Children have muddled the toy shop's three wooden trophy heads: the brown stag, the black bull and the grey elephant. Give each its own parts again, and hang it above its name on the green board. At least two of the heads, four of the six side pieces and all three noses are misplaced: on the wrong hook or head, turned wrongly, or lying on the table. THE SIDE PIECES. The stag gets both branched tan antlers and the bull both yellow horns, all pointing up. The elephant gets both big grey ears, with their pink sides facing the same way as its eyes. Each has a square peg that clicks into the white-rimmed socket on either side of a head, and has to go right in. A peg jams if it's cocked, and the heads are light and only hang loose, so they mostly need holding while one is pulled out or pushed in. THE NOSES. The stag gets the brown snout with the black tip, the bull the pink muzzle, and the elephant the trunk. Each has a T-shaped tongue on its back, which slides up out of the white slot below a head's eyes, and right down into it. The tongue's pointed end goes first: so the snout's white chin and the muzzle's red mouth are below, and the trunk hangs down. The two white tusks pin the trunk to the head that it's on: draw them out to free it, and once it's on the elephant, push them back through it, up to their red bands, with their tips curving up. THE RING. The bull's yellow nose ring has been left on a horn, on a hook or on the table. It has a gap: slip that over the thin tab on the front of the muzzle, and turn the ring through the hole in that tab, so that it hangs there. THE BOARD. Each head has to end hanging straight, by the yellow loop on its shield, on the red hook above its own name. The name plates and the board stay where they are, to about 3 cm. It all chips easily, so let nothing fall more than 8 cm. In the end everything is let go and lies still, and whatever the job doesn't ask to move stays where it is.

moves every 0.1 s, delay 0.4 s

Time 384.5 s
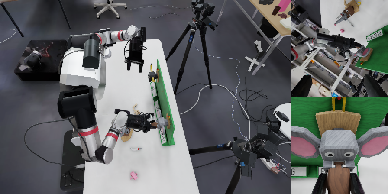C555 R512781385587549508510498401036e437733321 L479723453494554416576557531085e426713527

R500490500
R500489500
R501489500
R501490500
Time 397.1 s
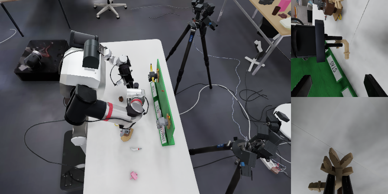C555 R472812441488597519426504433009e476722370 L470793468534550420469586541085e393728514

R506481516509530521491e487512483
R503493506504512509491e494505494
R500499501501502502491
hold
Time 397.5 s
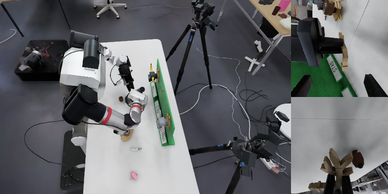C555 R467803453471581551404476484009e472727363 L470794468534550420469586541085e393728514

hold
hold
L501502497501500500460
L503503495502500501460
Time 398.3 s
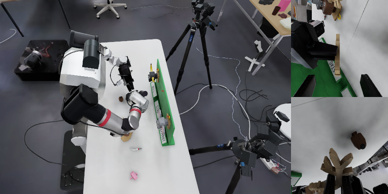C555 R468800456471574561407464499009e470730359 L470794467534551421468585542063e393728514

L504502495
L503502494
L503502495
L503502496
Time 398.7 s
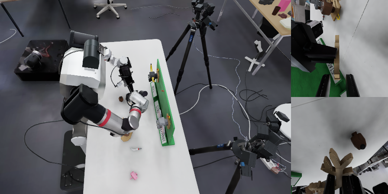C555 R468800456471574561407464499009e470730359 L470796465533552421468584543023e394729513

L503502496
L502501496
L502500497
L502500498
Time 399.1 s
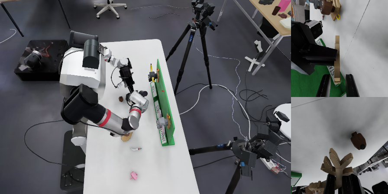C555 R468800456471574561407464499009e470730359 L471797464533553421468584543023e395729512

L503501497
L503502496
L502501496
L502501497
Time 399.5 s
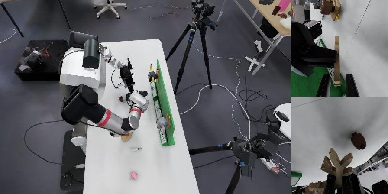C555 R468800456471574561407464499010e470730359 L471797463533553421468584543023e395730512

L503501497
L503502496
L503502496
L502501496
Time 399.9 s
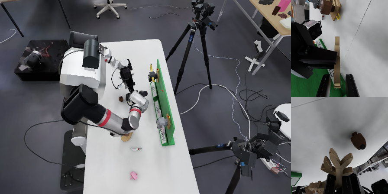C555 R468800456471574561407464499010e470730359 L472798462533553421468584543023e396731511

L502500498
L502500499500500499477
L502500499500500499477
L501500499500500500490
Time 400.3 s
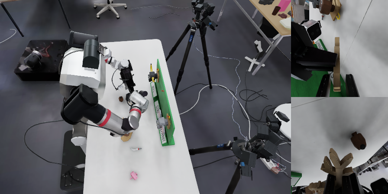C555 R468800456471574561407464499010e470730359 L472799461533553421468584543023e397731511

L501500500500500500491
L501500500500500500491
hold
hold
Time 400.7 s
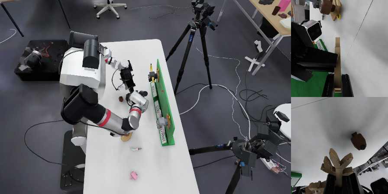C555 R468800456471574561407464499010e470730359 L473799460533552421468585543010e397731510

hold
hold
R499499501500500500514
R499500501500500500512
R500500500500500500509
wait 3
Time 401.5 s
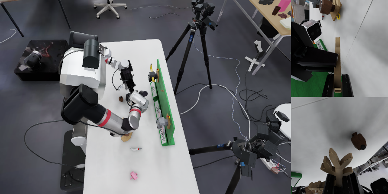C555 R468800456471574561407464500015e470730359 L473799460533552421468584543010e397732510

R507484487
R513468474
R518461470
R516461471
R517461471500500500540
R517461471500500500540
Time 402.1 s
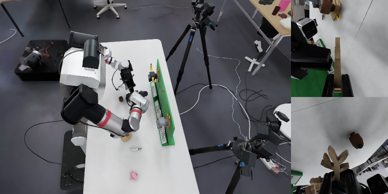C555 R469796452471574560407464500020e471728355 L473799460533552421468584543010e397732510

R511477484507483486540
R504494496514466472522
R499499500515463470510
R500500499515463470500
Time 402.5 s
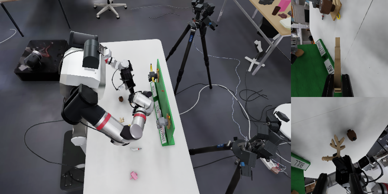C555 R476780439471574560407464500044e476720341 L473799460533552421468584543010e397732510

R500500500515462469500
R501500500515462469500
R501500499515462470500
R501501499514463470500
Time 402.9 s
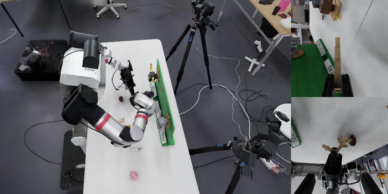C555 R478776437471574561413506451075e477716338 L473799460533552421468584543010e397732510

R501501499508480483500
R501500499501497497500
hold
hold
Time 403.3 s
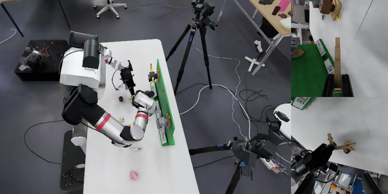C555 R477775437470574560469552421075e478715338 L473799460533552421468584543010e397732510

hold
R496505499499497500500e501501503
R486517496495490499500e502503512
R474530491489480498500e504506524
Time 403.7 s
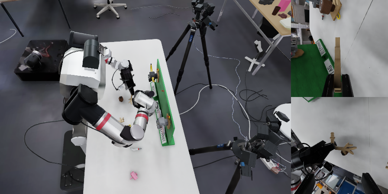C555 R478775437471574560481558420075e478715339 L473799460533552421468584543010e397732510

R465539483485470497500e505507536
R462543474482463496500e504506543
R465540463479457496500e502505550
R474532456478454497500e499502553
R488521453477454498500e496500553
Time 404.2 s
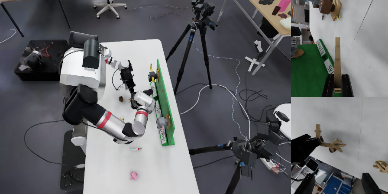C555 R469785433461581544502548412075e479717346 L473799460533552421468584543010e397732510

R501509454476456498500e492498551
R512498460477461499500e490496545
R517491469480469499500e490496537
R517489480484478498500e491496527
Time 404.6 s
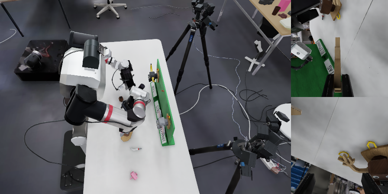C555 R456800416454588487560520423075e479718366 L473799460533552421468584543010e397732510

R511491490490487499500e494497517
R505496497497495500500e498499506
hold
hold
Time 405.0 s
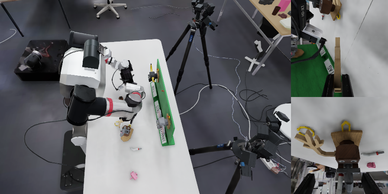C555 R460799400474576440592501462075e476717383 L473799460533552421468584543010e397732510

hold
hold
R500504496
R500508492
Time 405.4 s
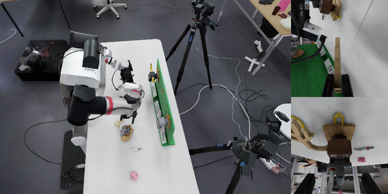C555 R462797399480573434595499469075e475717386 L473799460533552421468584543010e397732510

R498511490500500501500
R497511490
R498510489
R497510489e500502497
R496511490
R498510490
